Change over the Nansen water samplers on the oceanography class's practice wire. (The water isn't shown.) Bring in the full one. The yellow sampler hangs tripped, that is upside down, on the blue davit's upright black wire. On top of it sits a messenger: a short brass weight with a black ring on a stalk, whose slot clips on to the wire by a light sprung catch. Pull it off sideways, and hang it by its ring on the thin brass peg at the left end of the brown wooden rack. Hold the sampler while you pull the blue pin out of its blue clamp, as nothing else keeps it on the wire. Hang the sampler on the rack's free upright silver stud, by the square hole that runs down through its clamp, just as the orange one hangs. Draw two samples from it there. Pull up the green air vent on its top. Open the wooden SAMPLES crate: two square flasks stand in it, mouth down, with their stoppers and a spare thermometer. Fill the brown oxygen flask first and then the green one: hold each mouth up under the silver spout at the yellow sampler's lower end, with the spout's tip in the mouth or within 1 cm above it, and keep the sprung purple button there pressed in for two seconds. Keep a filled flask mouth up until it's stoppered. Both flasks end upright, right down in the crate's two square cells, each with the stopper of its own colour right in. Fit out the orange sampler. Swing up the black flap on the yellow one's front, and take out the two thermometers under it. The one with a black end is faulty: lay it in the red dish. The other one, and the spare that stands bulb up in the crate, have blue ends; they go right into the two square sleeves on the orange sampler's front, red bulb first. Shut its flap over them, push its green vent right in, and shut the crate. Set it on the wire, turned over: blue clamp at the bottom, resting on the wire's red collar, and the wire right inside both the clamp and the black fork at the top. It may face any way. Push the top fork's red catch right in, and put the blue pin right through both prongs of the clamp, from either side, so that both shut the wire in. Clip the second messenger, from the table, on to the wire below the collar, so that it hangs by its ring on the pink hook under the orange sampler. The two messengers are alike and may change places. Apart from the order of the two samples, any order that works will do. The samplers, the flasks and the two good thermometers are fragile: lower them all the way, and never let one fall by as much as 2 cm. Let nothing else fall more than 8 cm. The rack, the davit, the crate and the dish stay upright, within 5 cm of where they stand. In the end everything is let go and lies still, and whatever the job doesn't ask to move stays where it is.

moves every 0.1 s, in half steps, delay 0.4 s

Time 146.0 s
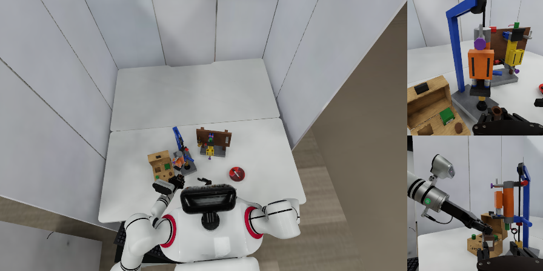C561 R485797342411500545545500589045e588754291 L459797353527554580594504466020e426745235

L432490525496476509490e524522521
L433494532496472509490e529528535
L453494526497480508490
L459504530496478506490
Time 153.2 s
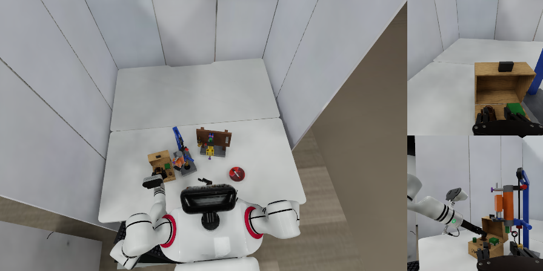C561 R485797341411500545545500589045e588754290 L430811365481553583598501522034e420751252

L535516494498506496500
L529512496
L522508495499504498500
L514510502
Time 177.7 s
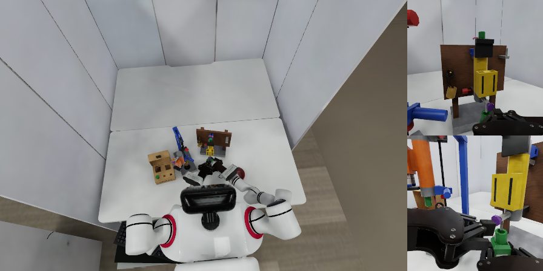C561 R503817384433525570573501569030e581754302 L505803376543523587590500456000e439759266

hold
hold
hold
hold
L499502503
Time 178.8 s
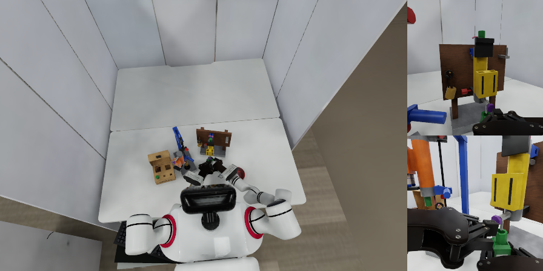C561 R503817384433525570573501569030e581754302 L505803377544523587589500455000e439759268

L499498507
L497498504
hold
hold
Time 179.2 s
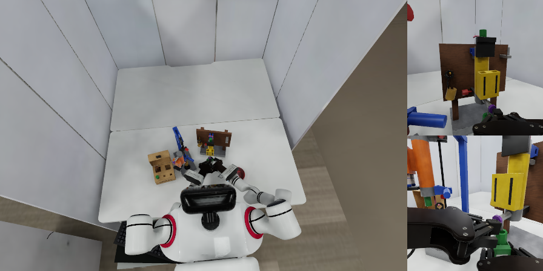C561 R503817384433525570573501569030e581754302 L506803379544523587589500455000e438759270

hold
hold
L499498503
L500498504
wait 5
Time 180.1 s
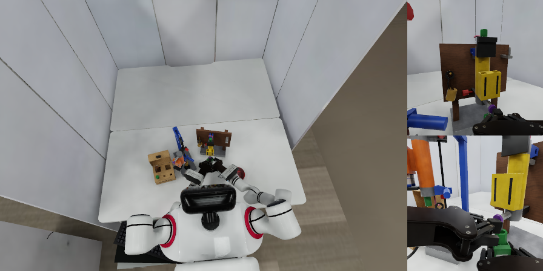C561 R503817384433525570573501569030e581754302 L506803379544523587589500455000e438759270

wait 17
L496496496
L492494488
L475494468496500502536
L459494451494500505536
L459502454493500504528
R503502496 L458506452491500505509
R507502492 L453500447489500505500
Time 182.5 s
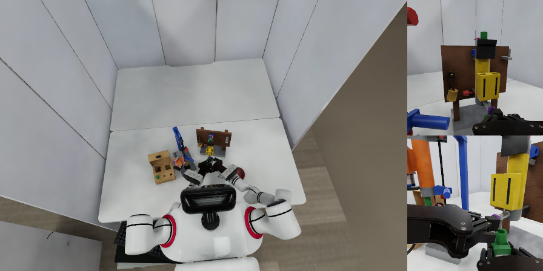C561 R503817384433525570573501569030e581754302 L503801376544523587589500455017e436758265

R510502488 L446500442489500505500
R507500492 L461506459493500504500e477480458
R506500486 L463504458491500505500
R507498478 L459498449491502505500
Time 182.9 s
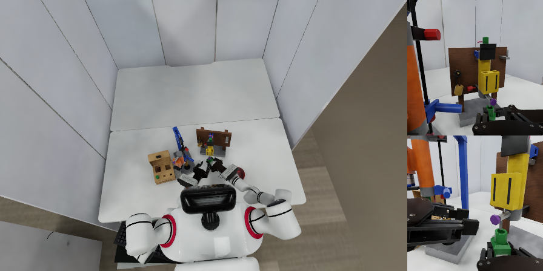C561 R503817384433525570573501569030e581754302 L495799368543528586589500455035e432756256

R511500472501498497490 L444498443489500505500
R509502482 L463506458491500505500
R491500478499494498490 L463502458493500504500
R471494470500490500490 L459498449491500505500
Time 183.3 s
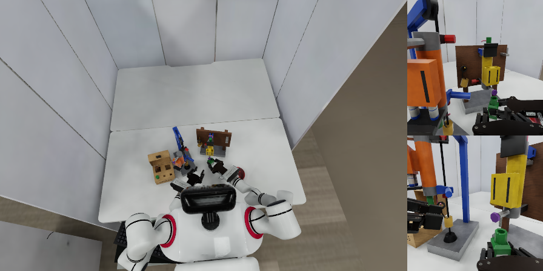C561 R504817381433525570572501569030e583754300 L486798358543534584589500455035e426750245

R463492463500488500490 L448498441489500505500
R478496475500494500490 L463502458491500505500
R471492470500492500490 L466504464491500505500
R456490457500486500490 L461500459491500505500
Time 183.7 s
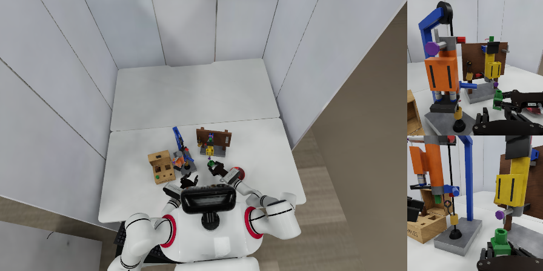C561 R501816376430525567569500572030e585754298 L478797349542539582589500455035e421744237

R462490465500488500490 L468504467493500504500
R466492468501490497490 L489510492
R455488460502488499490 L508512512
R464492464500490500490 L511510512
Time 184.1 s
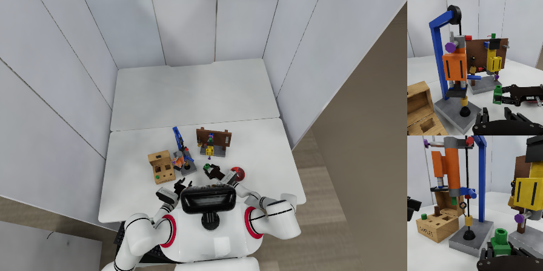C561 R494814369425525562564501577030e585754297 L470796342541545580589500455035e416738233

R461492464500488500490 L507504505
R456488457500486500490
R462488465500488500490
R468490472500492500490
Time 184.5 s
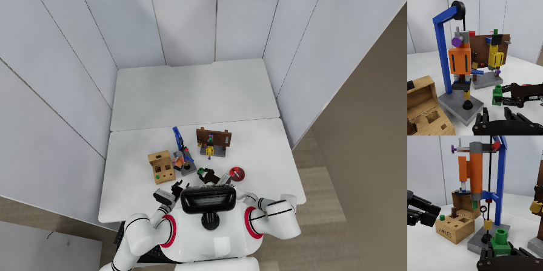C561 R486812362421525556558500581030e585754297 L470798343540546579589500455035e415737232

R468494472500492500490
R467490470500492500490
R475494477500492500490
R484494486
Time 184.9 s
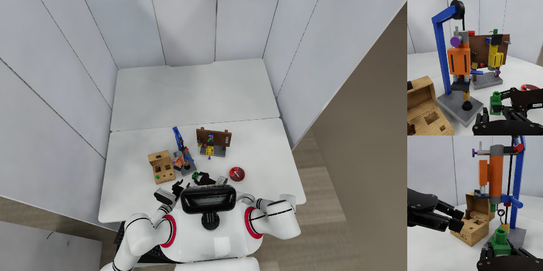C561 R479810356417526550552500585030e584754296 L471798343540546579589500455035e416737232

R487496488502496499490
R487494487
R487496488500496500490
R490498489
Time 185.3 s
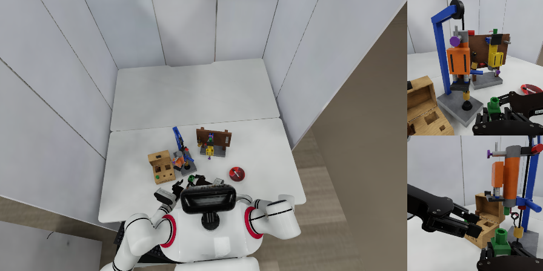C561 R474809352415526547548500588030e584755296 L471798343540546579589500455035e416738232

R491498491
R491498491500496500490
R491496491
R494498492
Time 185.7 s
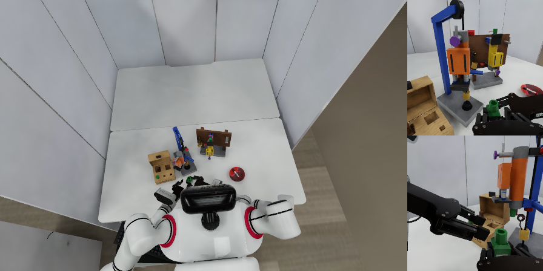C561 R472809350414526545547500588030e583755296 L471798343540546579589500455035e416738232

R497498495
hold
hold
hold
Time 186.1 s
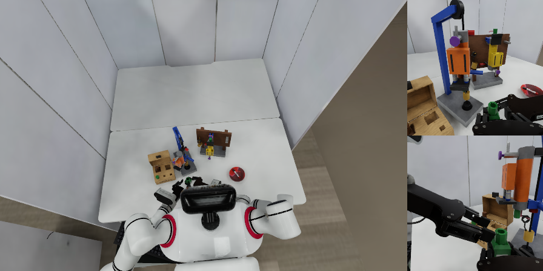C561 R471808349414526544545500589030e583755297 L471798343540546579589500455035e416738232

hold
L502502504
L505504509
L507508519
L512512528
L513510525
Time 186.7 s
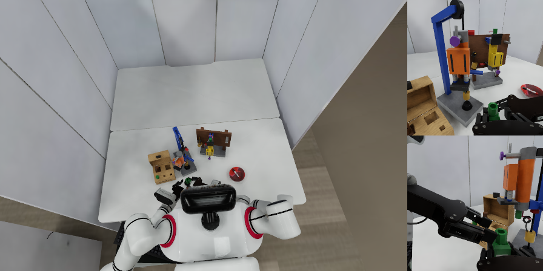C561 R471808348414526544545500589030e583755296 L471799343540546579589500455035e417739233

L513508521
L506504512500500500474
L503500505500500500474
L499496503500500500483
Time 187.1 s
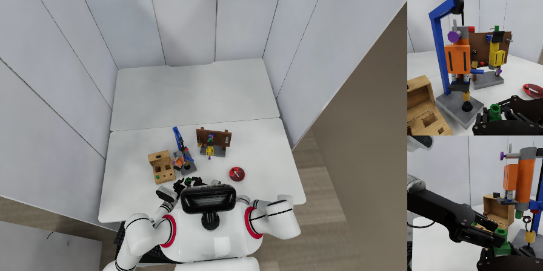C561 R471808348414526544545500589030e583755296 L473801347540546579589500455035e419742235

L500498500500500500490
L500498500500500500490
L500498500500500500490
hold
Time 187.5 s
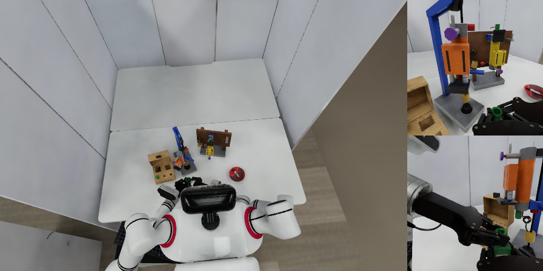C561 R471808348414525544545500589030e583755296 L473801348540546579589500454020e421743236

hold
R500502500500500500517
R500502500500500500517
R500500500500500500513
R497496499
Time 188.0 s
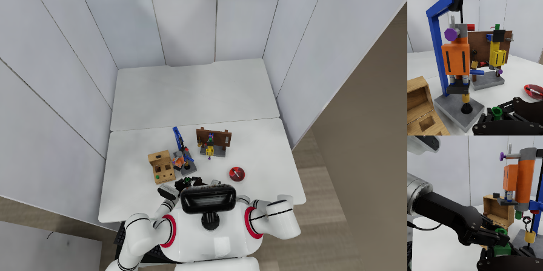C561 R471808348414525544545500589030e583755296 L473801348540546579589500454020e421743236

hold
hold
hold
R507498496
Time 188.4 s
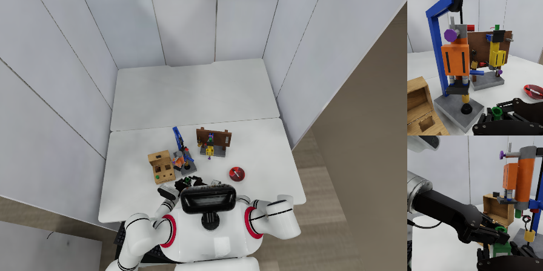C561 R471808348414526544545500589045e583755296 L473801348540546579589500454020e421743236

R516496492
R538494483
R553488476
R559488475 L486498507499496498490
R559490475 L471496513496490497490
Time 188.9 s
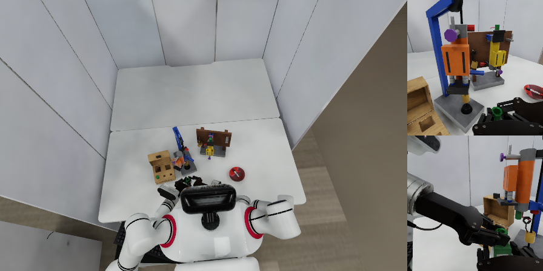C561 R472807348414525544545500589045e585754295 L473801348540546579589500454020e421743236

R537496485 L453492522494484496490
R516500496 L442492527493478495490
L442492527494480496490
L444492526494480496490
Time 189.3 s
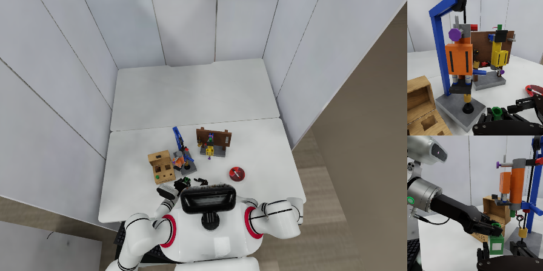C561 R482804342414525543545500589045e593751292 L469801350537547580591498459020e423744235

L440490528494478496490
L440490528493478495490e521516514
L442492532493476495490e521520523
L441494539492474497490
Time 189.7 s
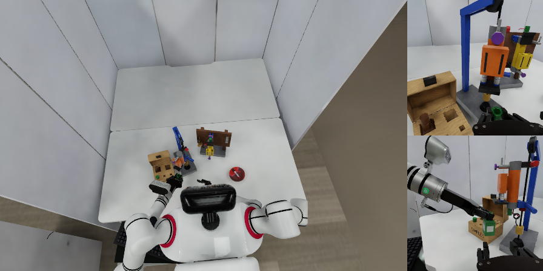C561 R483804342414525544545500589045e595750291 L458800355527550582596495471020e429746235

L463494532496480497490
Re499502489 L475498535497478495490e531522534
Re498504487 L471506540494472492490e540524547
L481502530497484499490
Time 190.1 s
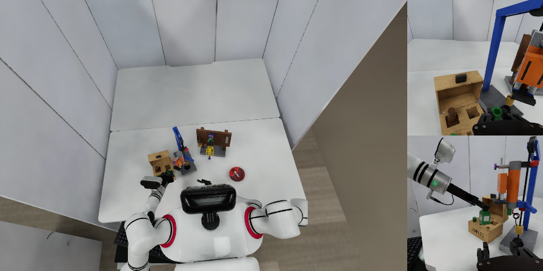C561 R484804342414526544545500589045e595750290 L444799361513555582599490491020e435750239

L497504530498482496490
L496514531495476494490e488514538
L500508531497484499490
L497504526499492503490
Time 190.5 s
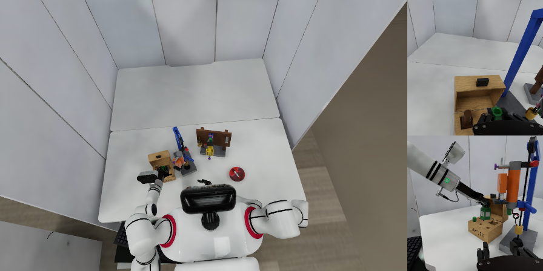C561 R484804342414526544545500589045e595750289 L438799367502557582599486507020e442754246

L499508521498492501490
L504506521498494501490
L505504518498496501490
L503502514500496500490
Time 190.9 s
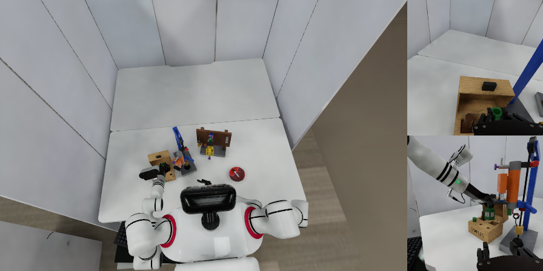C561 R484804342414525544545500589045e595750289 L437802372493560580596482522020e442756252

L503500510
L502502508e468500512
L503504510e460498514
L496504511
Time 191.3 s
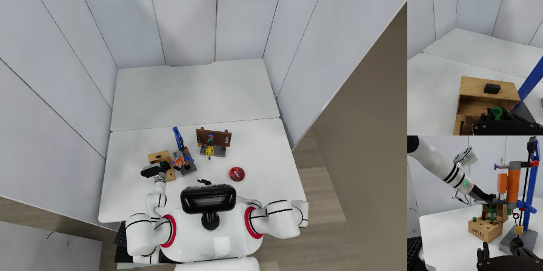C561 R484804342414526544545500589045e595750289 L436803375489561579595482527020e440757256

L498504510
L499502507
Le481498507
L501496502e480498505
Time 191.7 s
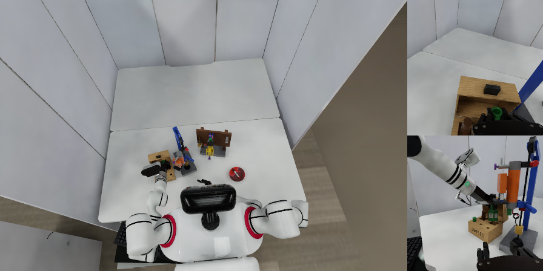C561 R484804342414526544545500589045e595750289 L437804377489560579595482527020e436757258

hold
hold
hold
hold
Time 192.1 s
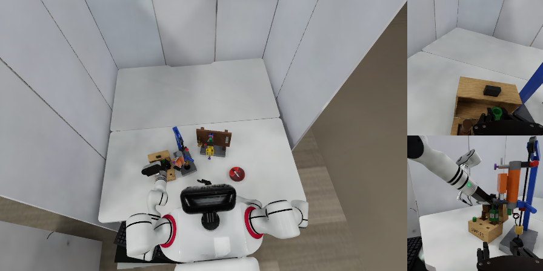C561 R484804342414526544545500589045e595750289 L436805377489561579595482527020e435757259

L501502502
L503506501499500498490
L502508499e471496508
L502508499e462494510
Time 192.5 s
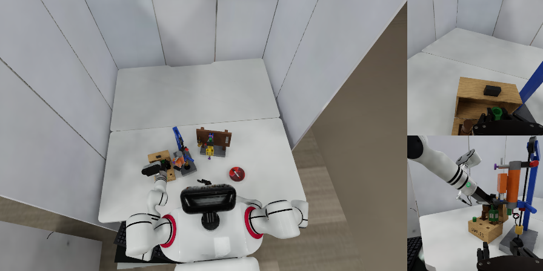C561 R484804342414526544545500589045e595750289 L436804377489560579595482527020e433757259

L492510502
L490510503
L496508500
L502510499501500502490e479494504
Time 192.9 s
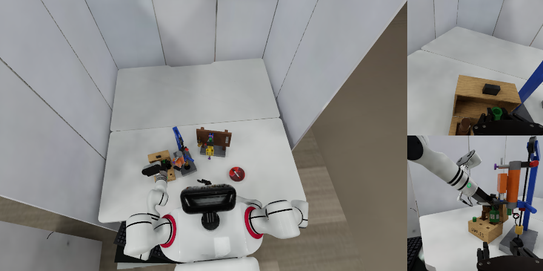C561 R484804342414526544545500589045e595750289 L437805377490561579594481527020e431757260

L504510496506500508490e496498496
L504508496509502518490
L507514492510500520490
L512514492510500520490
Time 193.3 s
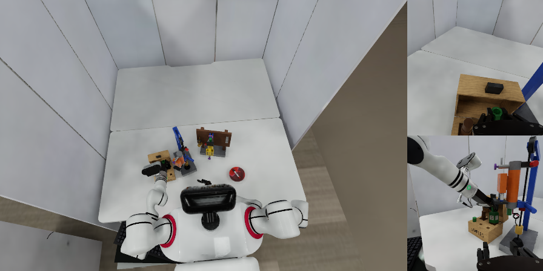C561 R484804342414526544545500589045e595750289 L437807378489561579594481528020e430756260

L511516490510500520490e530502489
L511518490509498518490e519502497
L506522495505502515490
L504526496503500505490
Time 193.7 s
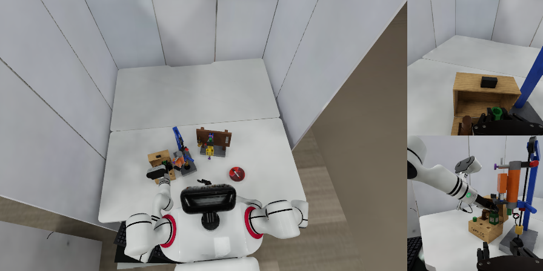C561 R484804342414526544545500589045e595750289 L438809377482551584596493526020e435757258

L503522496501500502490
L501518497e472500521
L501516497e462500526
L500516500
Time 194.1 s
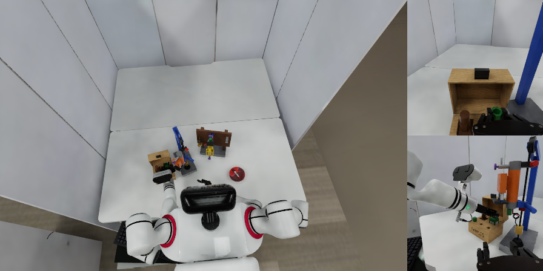C561 R484804342414526544545500589045e595750289 L439813376478546586597499525020e437757258

L500516500
L500510500
L502508499e472498523
L502510499e465496529
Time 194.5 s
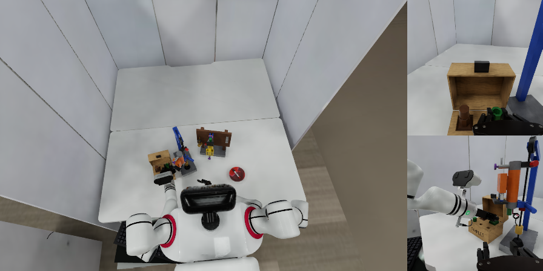C561 R484804342414526544545500589045e595750289 L440816376478546586597499526020e434757260

L500510500
L500504500
hold
hold
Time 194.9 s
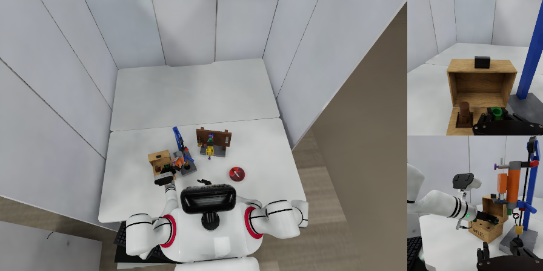C561 R484804342414526544545500589045e595750289 L440818376478546586597499526020e432757262

hold
L499500498500500500515
L500500500500500500515
L497500499500500500511
hold
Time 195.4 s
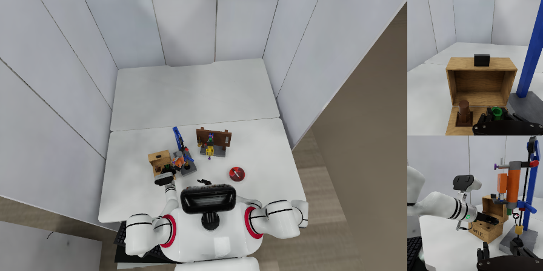C561 R484804342414526544545500589045e595750289 L440818376478546586597499525021e430757264

hold
hold
hold
L503494492
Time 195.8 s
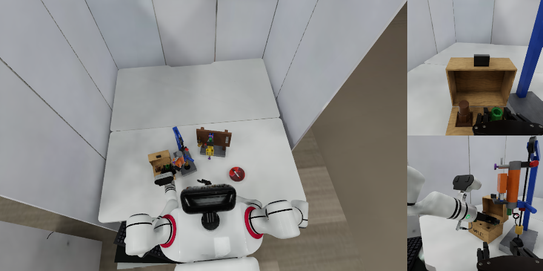C561 R484804342414526544545500589045e595750289 L440818376478546586597499525033e430757264

L504486487
L498474470498502501500
L490466454496502502500e459482467
L471472443493506504500e437470460
L457478441491510505500
L450484442491510505500
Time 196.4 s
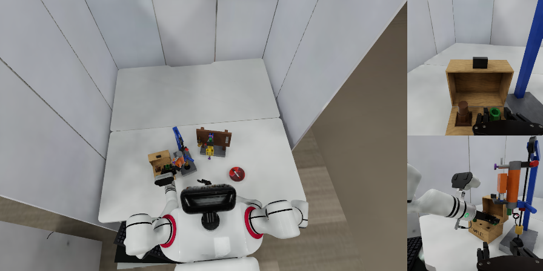C561 R484804342414526544545500589045e595750289 L441814373479546586597499524033e427756261

L459502451491510500500
L465514462491508500500
L469516469493506499500
L478512478495506498500
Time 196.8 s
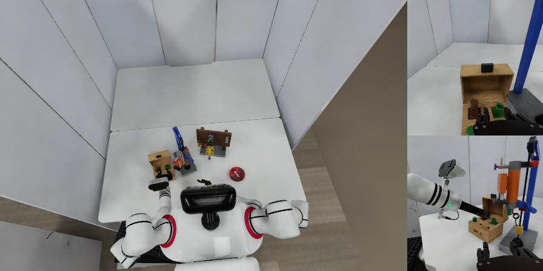C561 R484804342414526544545500589045e595750289 L434809361485551585598501517033e416749253

L479510481496504500500
L488504490e496492488
L493508499
L496512504
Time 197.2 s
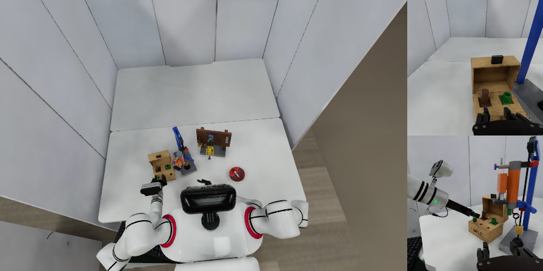C561 R484804342414526544545500589045e595750289 L430812356489554583599501513033e410744249

L496512504500502500500
L496506506
L496506506500502500500
L495508507
